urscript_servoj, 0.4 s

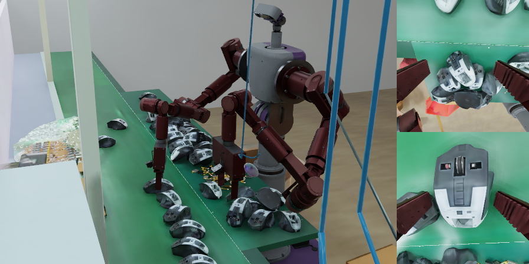R joints 157 -115 -115 -43 17 101 57, 535 101 34, 12 13 -98, -32 -93 -16, 88. L joints 39 56 -55 -114 -69 128 -59, 382 408 130, -1 -1 -100, 3 -100 1, 92. Camera 947 1676 836, -32 -88 -34, -94 34 0
servoj([2.7356, -1.9985, -2.0030, -0.7519, 0.2911, 1.7595, 0.9912]) # right
rq_move(12) # right
servoj([0.6794, 0.9757, -0.9641, -1.9945, -1.2019, 2.2320, -1.0289]) # left
rq_move(0) # left

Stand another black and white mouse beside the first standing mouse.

servoj([2.7388, -1.9922, -2.0214, -0.7494, 0.3089, 1.7561, 0.9957]) # right
rq_move(43) # right
servoj([0.6709, 0.9786, -0.9646, -1.9902, -1.2072, 2.2383, -1.0324]) # left
